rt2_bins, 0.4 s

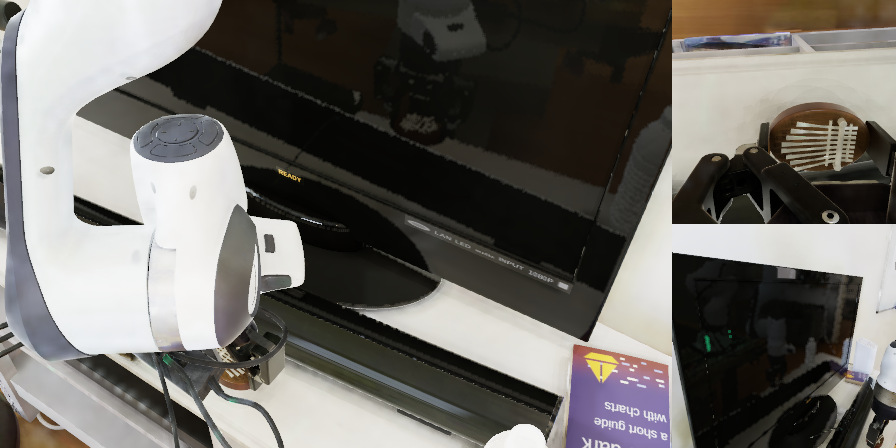R 349 -39 38, 5 2 -100, -14 99 2, 71. Camera 91 -446 766, 49 47 -73, 70 -72 0

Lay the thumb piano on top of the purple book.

0 128 128 127 127 128 129 168
